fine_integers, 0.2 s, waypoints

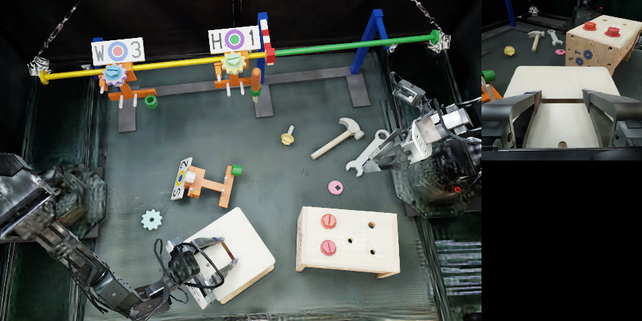R -29 -241 261, -8 77 -63, -56 49 67, 64. L -164 60 126, 47 -84 -29, -87 -49 2, 48. Camera -309 23 1003, 37 -1 -93, -6 -100 -2
-2920,-24060,26116,-8317,25503,12541,6360,-16428,6002,12592,18400,-10551,13507,4766

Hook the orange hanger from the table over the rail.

-2958,-24071,26082,-8309,25440,12511,6360,-16564,7242,15704,18421,-10794,13582,5000
